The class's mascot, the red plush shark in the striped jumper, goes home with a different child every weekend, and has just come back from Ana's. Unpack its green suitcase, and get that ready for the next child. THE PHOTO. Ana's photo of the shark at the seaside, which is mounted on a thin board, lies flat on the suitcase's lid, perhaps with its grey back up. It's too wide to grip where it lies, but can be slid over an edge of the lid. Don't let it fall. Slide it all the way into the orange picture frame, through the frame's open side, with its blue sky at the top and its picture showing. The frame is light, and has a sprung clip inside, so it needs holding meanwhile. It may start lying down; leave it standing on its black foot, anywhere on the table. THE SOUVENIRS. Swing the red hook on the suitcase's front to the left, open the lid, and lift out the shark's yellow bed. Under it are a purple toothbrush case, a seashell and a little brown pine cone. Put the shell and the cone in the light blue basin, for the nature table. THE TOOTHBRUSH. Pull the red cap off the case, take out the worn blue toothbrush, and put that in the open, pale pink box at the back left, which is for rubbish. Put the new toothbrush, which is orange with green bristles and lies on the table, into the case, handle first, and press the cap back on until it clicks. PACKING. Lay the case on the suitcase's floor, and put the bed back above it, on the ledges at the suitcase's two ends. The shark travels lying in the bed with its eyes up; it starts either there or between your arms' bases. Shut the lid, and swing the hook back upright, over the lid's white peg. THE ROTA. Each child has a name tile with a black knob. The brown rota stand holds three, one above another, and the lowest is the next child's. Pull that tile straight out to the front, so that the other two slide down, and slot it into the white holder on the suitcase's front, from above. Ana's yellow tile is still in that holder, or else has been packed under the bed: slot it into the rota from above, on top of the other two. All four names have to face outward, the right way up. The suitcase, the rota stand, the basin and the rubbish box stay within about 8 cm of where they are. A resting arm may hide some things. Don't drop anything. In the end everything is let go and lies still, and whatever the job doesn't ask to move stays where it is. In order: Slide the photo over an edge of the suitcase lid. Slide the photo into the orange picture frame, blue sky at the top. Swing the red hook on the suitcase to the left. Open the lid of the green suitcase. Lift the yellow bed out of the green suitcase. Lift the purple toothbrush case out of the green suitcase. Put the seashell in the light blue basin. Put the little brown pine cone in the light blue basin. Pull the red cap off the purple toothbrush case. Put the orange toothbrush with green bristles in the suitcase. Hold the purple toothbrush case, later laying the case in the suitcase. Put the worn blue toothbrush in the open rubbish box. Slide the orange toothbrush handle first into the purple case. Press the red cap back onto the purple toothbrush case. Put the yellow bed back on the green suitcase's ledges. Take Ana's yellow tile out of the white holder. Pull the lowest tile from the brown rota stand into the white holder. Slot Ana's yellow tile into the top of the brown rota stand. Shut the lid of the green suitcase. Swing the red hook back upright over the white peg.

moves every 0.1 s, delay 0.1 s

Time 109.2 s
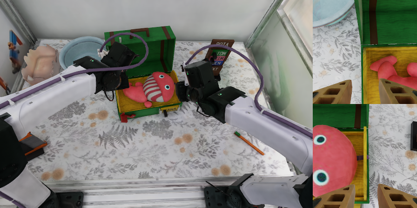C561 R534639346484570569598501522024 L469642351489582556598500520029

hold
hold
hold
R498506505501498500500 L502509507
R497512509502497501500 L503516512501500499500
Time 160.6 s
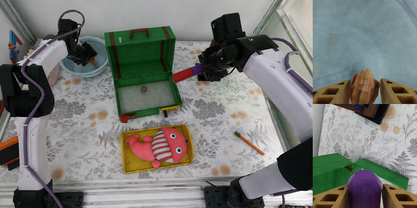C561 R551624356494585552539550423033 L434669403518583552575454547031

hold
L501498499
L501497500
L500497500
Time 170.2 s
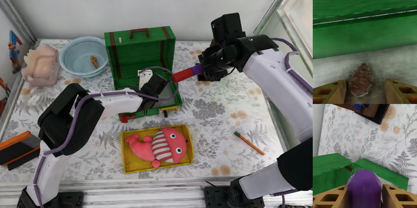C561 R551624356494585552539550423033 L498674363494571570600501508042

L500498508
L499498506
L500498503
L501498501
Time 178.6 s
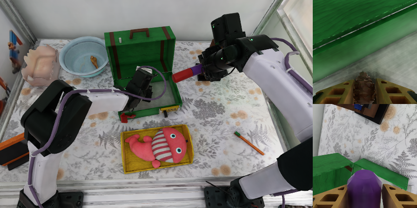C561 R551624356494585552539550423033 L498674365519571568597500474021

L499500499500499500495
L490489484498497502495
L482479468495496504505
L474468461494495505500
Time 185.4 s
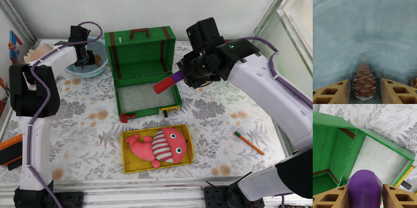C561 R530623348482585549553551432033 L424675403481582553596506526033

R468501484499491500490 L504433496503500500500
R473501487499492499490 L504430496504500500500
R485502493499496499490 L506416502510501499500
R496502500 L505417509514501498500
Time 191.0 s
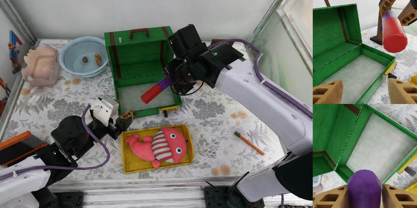C561 R520625342478585547561550438033 L485630319563516576577498437049

L513459494514505487500
L514463494512505489500
L512463494511505489500
L510461495511504488500
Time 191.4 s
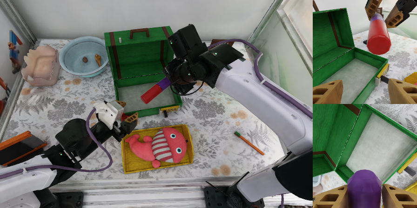C561 R520625342478585547561550438033 L489631317567513573574500432049

L509462496511503488500
L509464495510503489500
L509464496510503489500
L508463496510503489500
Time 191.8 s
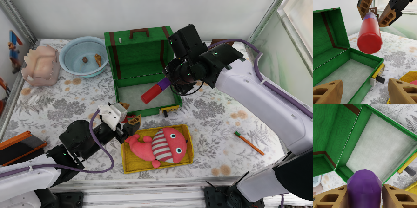C561 R520625342478585547561550438033 L491632316569512571571500430049

L505463498510502489500
L503461498510501489500
L502460499510501489500
L502461499509501489500
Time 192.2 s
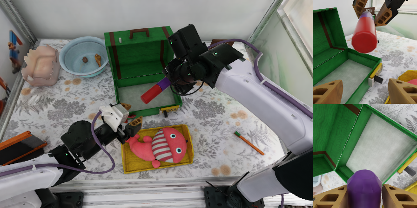C561 R520625342478585547561550438033 L493632316571512570570501429049

L502461499509501489500
L502461499509500489500
L502463500508500489500
L501467500507500491500
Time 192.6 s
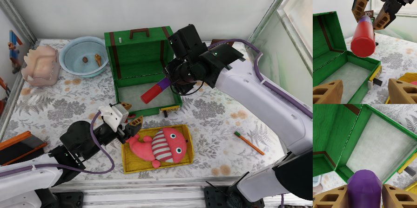C561 R520625342478585547561550438033 L493630315572509569570501428049

L500475501505499493500
L501483502503499495500
L501491502
L501496503
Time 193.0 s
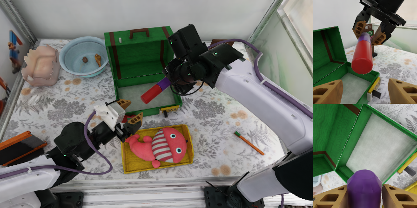C561 R520625342478585547561550438033 L493623315572500569569501428049

L500500502
L500502502
L500503501
L500503501
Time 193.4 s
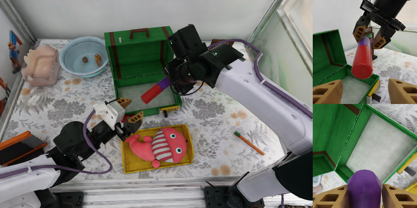C561 R520625342478585547561550438033 L493622315572498569569500428049

L500503501
L500503501
L500503501
L500504501
L500503501
L500503501
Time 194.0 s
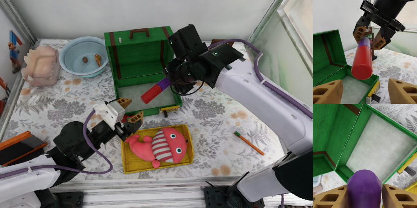C561 R520625342478585547561550438033 L493622315572498569569500428049

L500503501
L500503500
L500502500
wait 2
L506502509500501500500
L511502516501501499500
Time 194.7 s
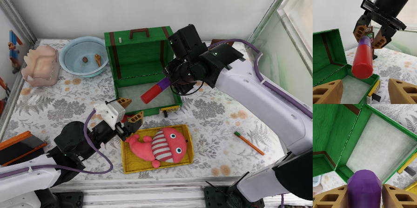C561 R520625342478585547561550438033 L494622315572499570570500428049

L515501519502501497500
L512495516504501495500
L507488509505502494500
L506485506505502494500
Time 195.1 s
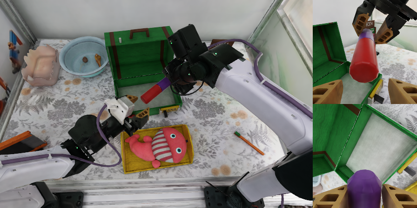C561 R520625342478585547561550438033 L498627321571502570570500429049

L507486505504503495500
L509490505503503497500
L508494504502503498500
L508495503502503499500
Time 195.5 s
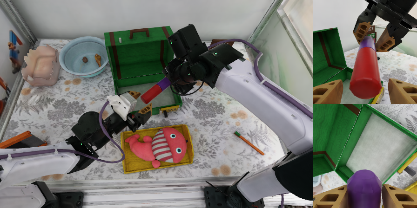C561 R520625342478585547561550438033 L500625323571499571571499429049

L508497503502503499500
L509497502502503499500
L506497500502503499500
L504496499502503499500
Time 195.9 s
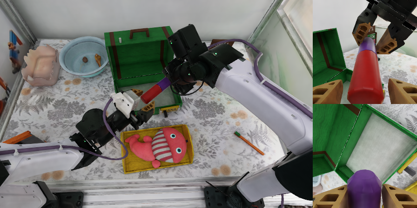C561 R520625342478585547561550438033 L502625325571499571571499429049

L502495499502503499500
L502495498502503499500
L502496497502503499500
L502497497502503499500
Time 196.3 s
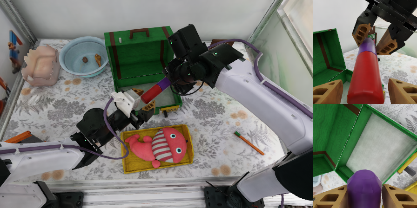C561 R520625342478585547561550438033 L502625325571499570570499429049

L502497497502503499500
L501498498
hold
hold
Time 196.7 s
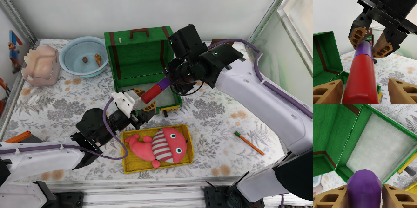C561 R520625342478585547561550438033 L503623325573497568568500427049

L499502501
L498502501
L499502501
L499502501
L499502500
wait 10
L500502500500500500460
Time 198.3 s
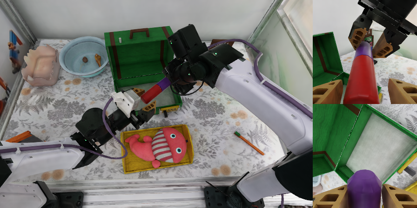C561 R520625342478585547561550438033 L503623325573496568568500427049

L500501500500500500460
L500502500500500500468
L500502500499500500468
L500501500499500500468
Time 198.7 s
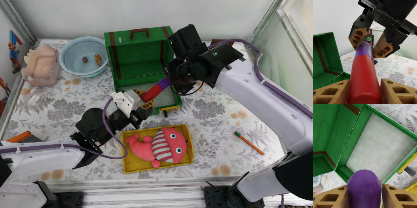C561 R520625342478585547561550438033 L503623325573496568568500427032

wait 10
R500500500500500500518
R500500500500500500518
R500500500500500500516
L500497500
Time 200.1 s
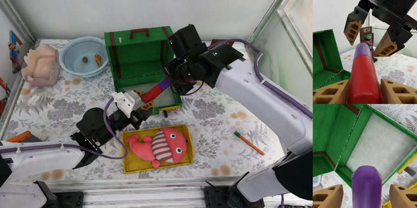C561 R520625342478585547561550438049 L503625325573499568568500427032

L500493500502500498490
L500493500502500498490
L500493499502500498490
L499493500502500498490
R501494498 L500493500502500498490
R502489496501500501500 L500493500502500498490
R506479486500497500500 L500493500502500498490
R510470476498495498500 L500494500
R510469476498495499500 L500495500
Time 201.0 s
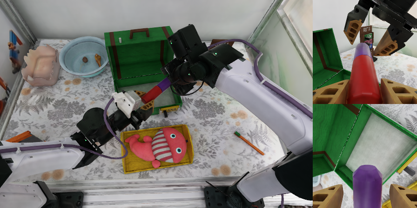C561 R521625342478586546561549438049 L503625325573499568568500427032

R513464476501488499500 L497498498501499499490
R516466476503482498500 L495501497501498500490
R527479478504477494496 L492507493500492501490
R538490482504475492500 L491509489499487501490
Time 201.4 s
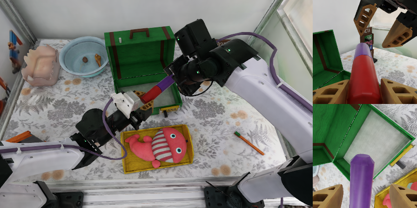C561 R523618338475586544568549444049 L502625324573498569569500427032

R534498484503479492500 L492506491499487500490
R533507483502477491495 L495502487500488500490
R533510483503474491495 L496499484501488499490
R526506484503478493500 L496498486501490499490
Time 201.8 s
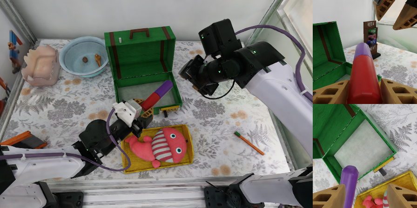C561 R535619336474587542580544459043 L502629320567501574574500433032

R526503485505478493500 L502497479501495499490
R524503484505476493500 L506496475501497499490
R522506484504477494500 L507496475501498499490
R528508485505477493492 L508496483501500499490
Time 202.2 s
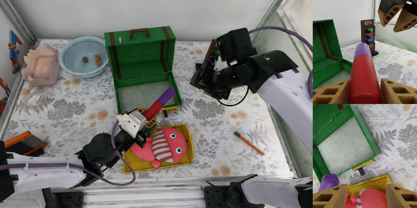C561 R545624334473588539589538474042 L506630311566501575575500434032

R528511483506474492492 L503496497
R521507485505477494500 L500497504501497500490
R522507486507476494500 L500498504
R523509486507473493500 L501498503
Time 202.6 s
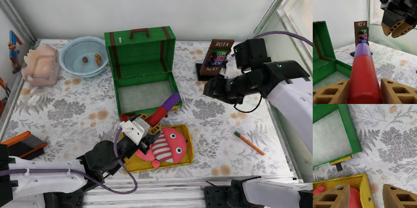C561 R555629331473590535595531491035 L508629308567500574574499433032

R520508486506478494500 L501499503
R520509487507476494494 L501499503
R521511486508474494494 L501499502
R519509487507478495500 L502498502
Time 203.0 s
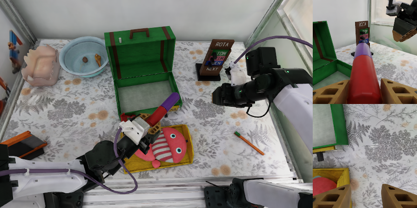C561 R564635328473591532596525510031 L508629308567500575575499433032

R520511487507477494500 L502499501
R520513488508475494500 L502499501
R519513488507477495500 L501502500
R520515487507476495500 L501502500
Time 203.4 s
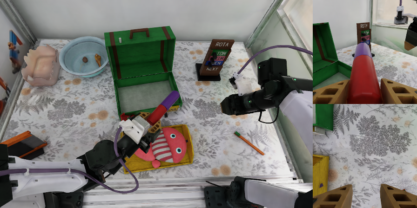C561 R573642324474592529595518527029 L508628309566499575575499434032

R520516488508474495500 L501502500
R518516488507477495500 L501502500
R519518486506476495500 L501502500
R519519486507474495500 L500503500
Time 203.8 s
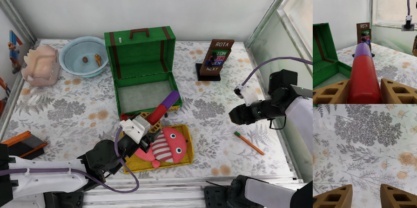C561 R582648320475593528589511544029 L508628309566499575575500434032

R517517487506477496500 L500502500
R517520485505476496500
R515520486505476496500 L501502499
R515520485504477496500
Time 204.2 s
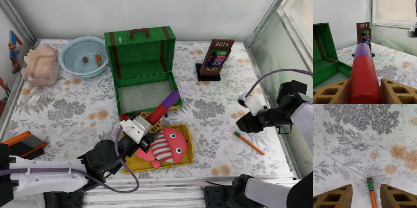C561 R591655316476593527580503560029 L508629309566499575575500434032

R507513489503482498500
R504510490502487500500
R503509490501491501500
R503510487499494502500
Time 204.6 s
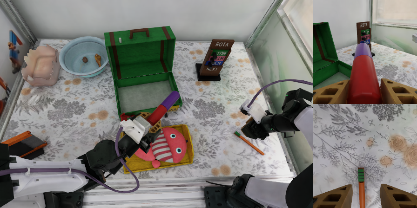C561 R596659313477594527571497570029 L508629309566500575575500434032

R501509488498495503500
R499507489498496503500
R498507489498497503500
R498507489498497503500
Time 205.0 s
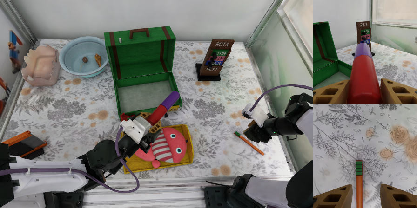C561 R599661311478594526569497572029 L508629309566500575575500434032

R499507488497498503500
R499507489497498503500
R497506490497498503500
R495504491497498503500
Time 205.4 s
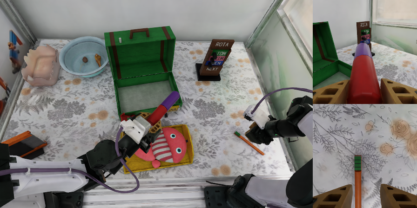C561 R601663310478594526568496573029 L508629309566500575575500434032

R494503492497498503500
R494503492498499503500
R494503492498499503500
R494502492497499503500
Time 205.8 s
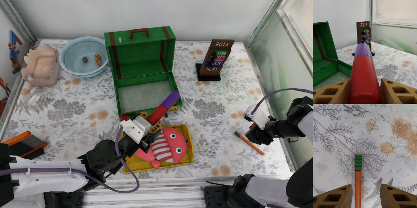C561 R601663310478594525568496573029 L508629309566500575575500434032

R495501494498499503500
R495500495498499503500
R495500495498500503500
R495500495498500503500
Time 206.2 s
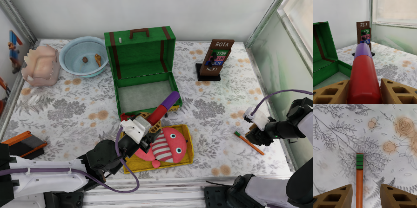C561 R601664309477594525567497574029 L508629309566500575575500434032

R496500497
R497500498
R497499500
R498499501
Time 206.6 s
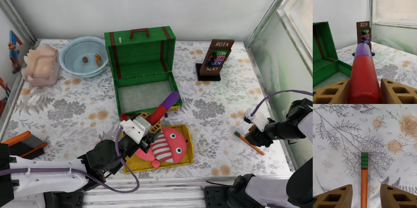C561 R600664308476594523567500574029 L508629309566500575575500434032

hold
hold
hold
hold
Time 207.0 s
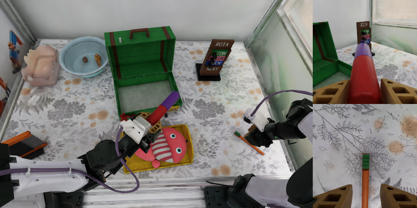C561 R600664308475594523567500574029 L508629309566500575575500434032

R500509506501502498500
R501517509502503497500
R502522512502504497500
R505521515503504495500
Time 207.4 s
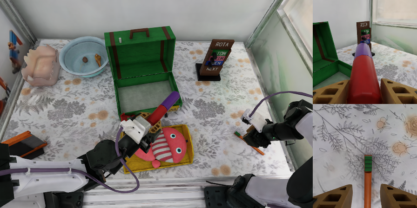C561 R598667308474594522568502573029 L508629309566500575575500434032

R508512516504503494500
R507510513504502495500
R506509509503501496500
R503511506502500497500
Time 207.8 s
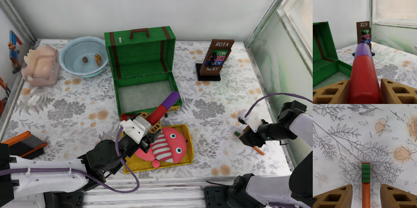C561 R598671310475594523569501572029 L508629309566500575575500434032

R501511505
R500510506501499498500
R500510506
R501509506
